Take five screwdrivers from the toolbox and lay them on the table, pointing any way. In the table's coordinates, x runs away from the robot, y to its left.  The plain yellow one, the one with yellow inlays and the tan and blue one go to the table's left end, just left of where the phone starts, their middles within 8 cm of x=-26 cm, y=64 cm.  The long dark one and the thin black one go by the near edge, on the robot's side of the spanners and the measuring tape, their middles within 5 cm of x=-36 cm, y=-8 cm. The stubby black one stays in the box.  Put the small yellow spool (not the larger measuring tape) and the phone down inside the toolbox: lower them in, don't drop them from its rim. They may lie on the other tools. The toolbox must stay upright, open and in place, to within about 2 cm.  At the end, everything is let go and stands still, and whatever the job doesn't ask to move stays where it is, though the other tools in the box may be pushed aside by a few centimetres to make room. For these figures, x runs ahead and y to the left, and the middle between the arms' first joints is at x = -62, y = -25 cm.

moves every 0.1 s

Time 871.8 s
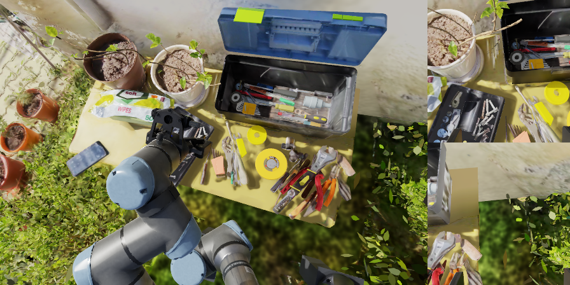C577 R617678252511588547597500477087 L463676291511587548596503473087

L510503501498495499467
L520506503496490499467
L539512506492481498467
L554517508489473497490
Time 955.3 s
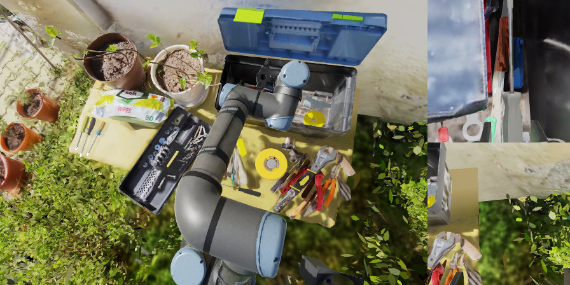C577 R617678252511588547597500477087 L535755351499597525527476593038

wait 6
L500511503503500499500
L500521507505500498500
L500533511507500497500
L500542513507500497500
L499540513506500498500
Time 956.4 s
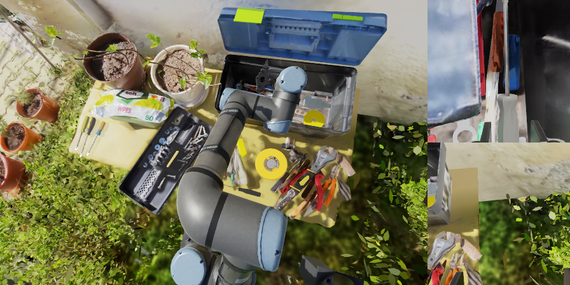C577 R617678252511588547597500477087 L535761353501595530527471592038

L499536512504500499500
L499531509
L499526508
L498520506
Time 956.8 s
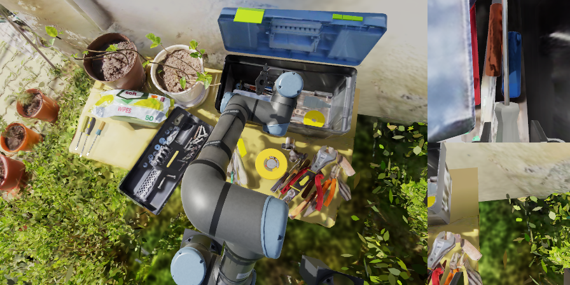C577 R617678252511588547597500477087 L536769356502594533527468591038

L498515504
L498510503
L498506502
L498503501500500500461
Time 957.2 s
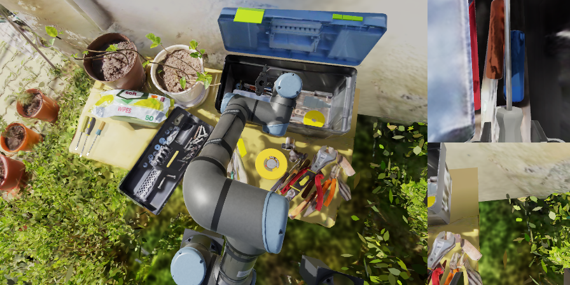C577 R617678252511588547597500477087 L535771356502594533527468591038

L499502501500500500461
L499501501500500500461
hold
L499493500500500500471
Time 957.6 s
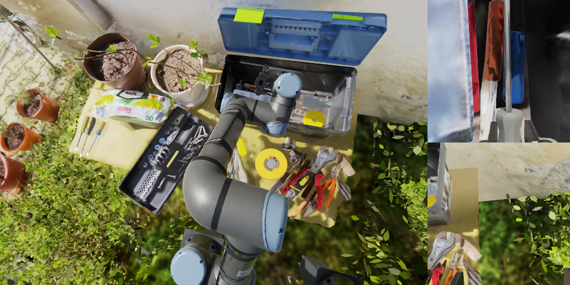C577 R617678252511588547597500477087 L535772356502594533527468591027

L500484500500500500473
L500476499500500500473
L500467499501500500473
L500463494498500500490
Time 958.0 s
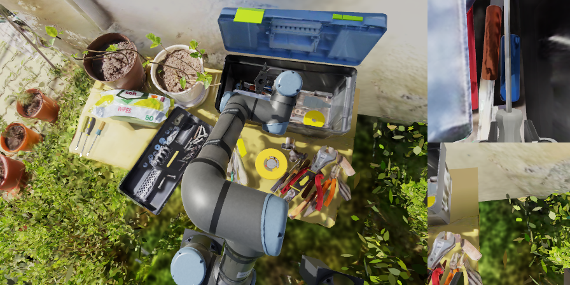C577 R617678252511588547597500477087 L535768356502595532527468591027

L500461488496499501490
L499462482494499501490
L500463479492499502490
L500472482494500502490
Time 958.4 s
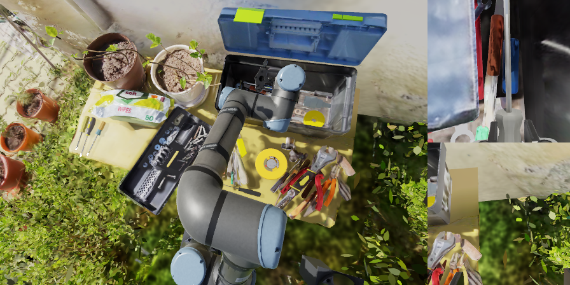C577 R617678252511588547597500477087 L534760353500596528527473592027

L501480487496500501490
L501487492
L501492496
L502494498
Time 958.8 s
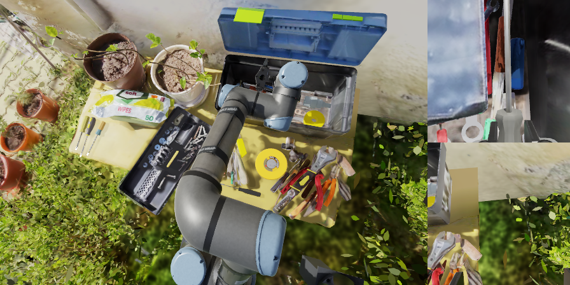C577 R617678252511588547597500477087 L534756351500597525527476593027

L502496499
L502496499
L501498499
hold
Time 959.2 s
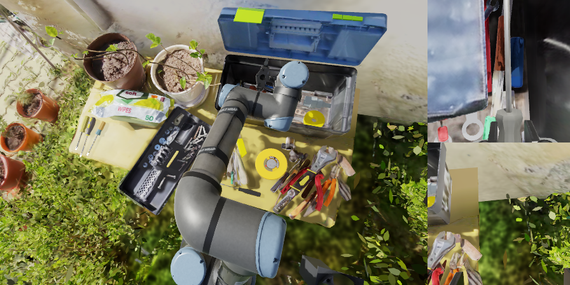C577 R617678252511588547597500477087 L535755350500597526527475593027

hold
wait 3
L502491497498500500490
L505481493
L510461487495500500490
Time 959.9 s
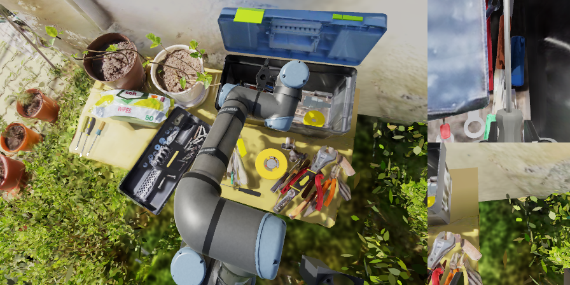C577 R617678252511588547597500477087 L535754350500597525527476593027

L514443482494500500490
L517426474491500500490
L518413467490500500490
L511413455489506501490
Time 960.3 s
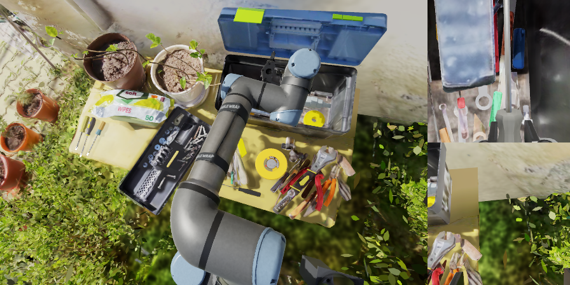C577 R617678252511588547597500477087 L538741345500598519527482595027

L503416446489512501490
L490433438491529502490
L480449433493543503490
L468467428495556503490
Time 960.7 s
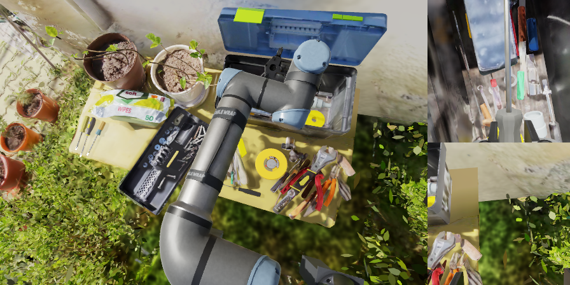C577 R617678252511588547597500477087 L538721330501599510546490588027

L458482424496563504490
L451492420497567504490
L447498418497568504490
L445502417497569504490
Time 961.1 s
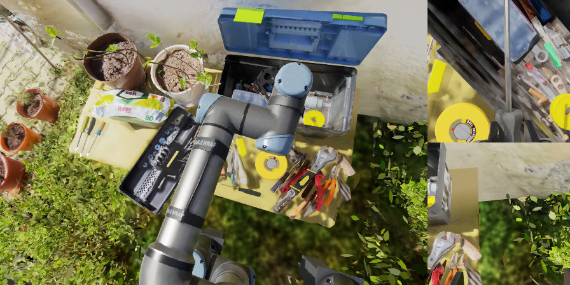C577 R617678252511588547597500477087 L528717314502600507581494558027

L444504416497570504490
L444507418497570503490
L445510419497570503490
L448516423497570503490
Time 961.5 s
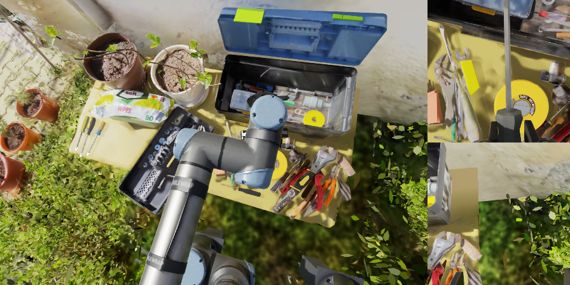C577 R617678252511588547597500477087 L515718294502600503600498503027

L451520427497570503490
L454528432498570503490
L456534436499570501490
L460542441500570500490
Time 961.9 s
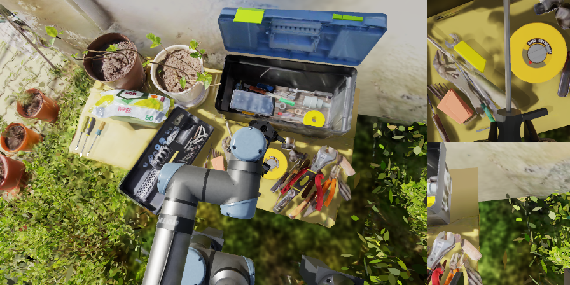C577 R617678252511588547597500477087 L502725275501600500580500441027

L463548446500570499490
L467554451501570499490
L469559455501570498490
L472561460501570498490
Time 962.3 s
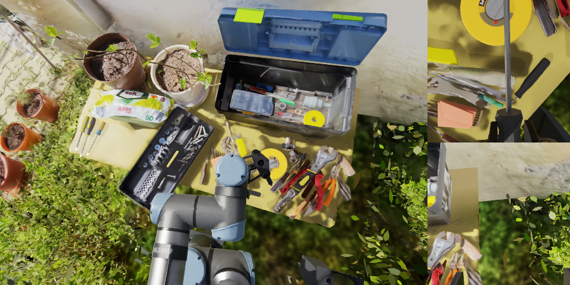C577 R617678252511588547597500477087 L493737262502600500534499406027

L475562464501570498490
L479566470501557498490
L481570474500544499490
L487569481500528499490
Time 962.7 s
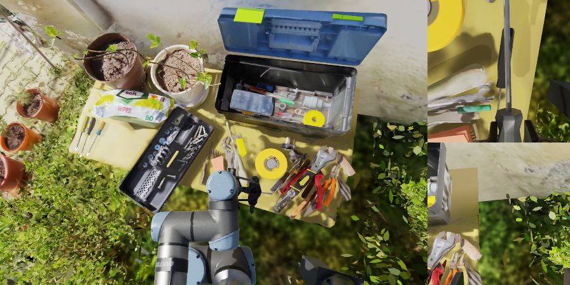C577 R617678252511588547597500477087 L488753255503600499485500401027

L491566488500516500490
L495555493500509500490
L498545496500504500490
L499535497
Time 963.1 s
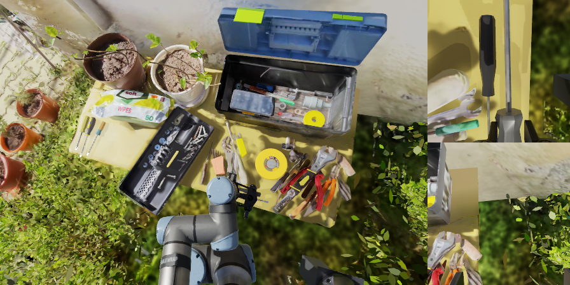C577 R617678252511588547597500477087 L486767253503600499474500403027

L499529498
L499521499499500500514
L499515499499500500511
L499510500499500500511
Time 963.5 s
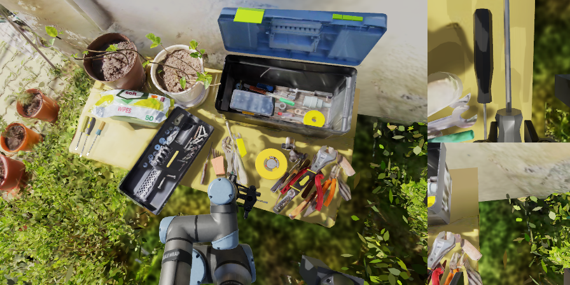C577 R617678252511588547597500477087 L486772252503600499474500403027

L500506500500500500511
L500503500500500500510
hold
hold
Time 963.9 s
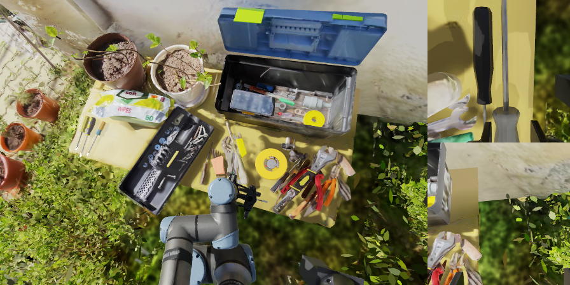C577 R617678252511588547597500477087 L486773252503600499474500403038

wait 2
L500488500
L500476500
L500453500
L500434501
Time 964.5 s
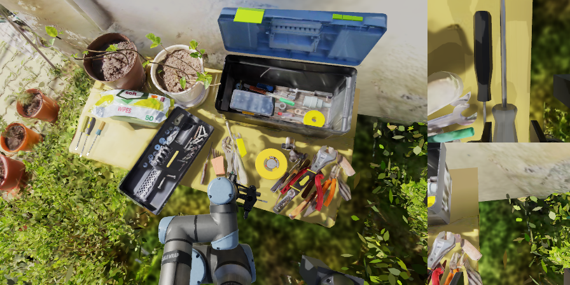C577 R617678252511588547597500477087 L486770252503600499474500403037

L500420501
L500411500
L500417499
L500426499
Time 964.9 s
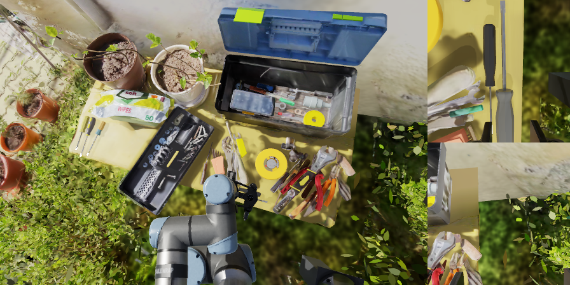C577 R617678252511588547597500477087 L486749253503600499474500403037

L500447499
L500466499
L500481499
L500490500
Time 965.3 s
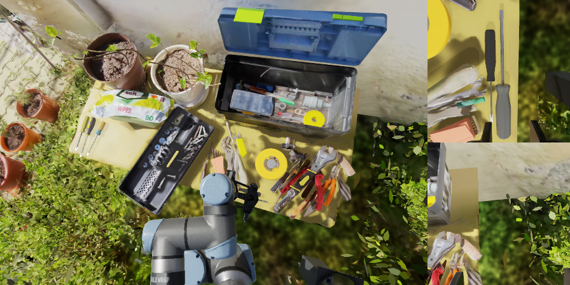C577 R617678252511588547597500477087 L486739252503600499474500403037

L500494500
L500496500
L500498500
L500499500
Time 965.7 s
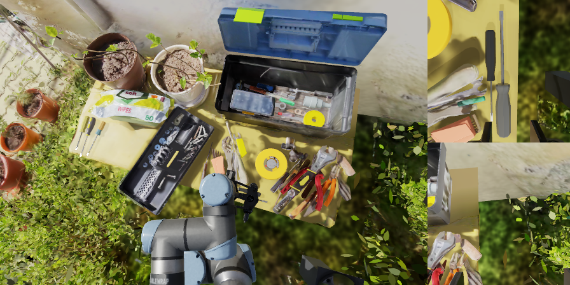C577 R617678252511588547597500477087 L486738252503600499474500403037

hold
hold
hold
hold
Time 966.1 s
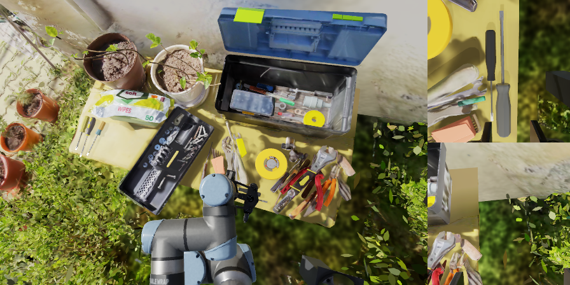C577 R617678252511588547597500477087 L486738252503600499474500403037

hold
hold
hold
hold
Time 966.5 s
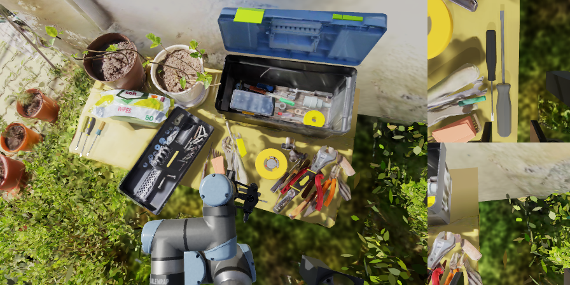C577 R617678252511588547597500477087 L486738252503600499474500403037

hold
hold
hold
hold
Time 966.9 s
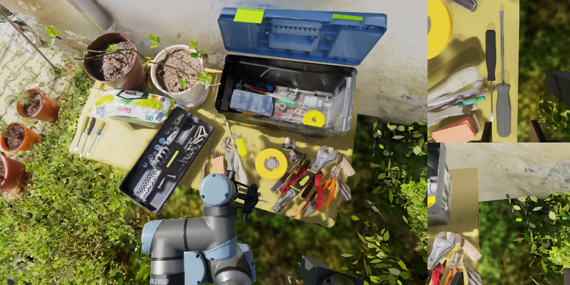C577 R617678252511588547597500477087 L486738252503600499474500403037

done
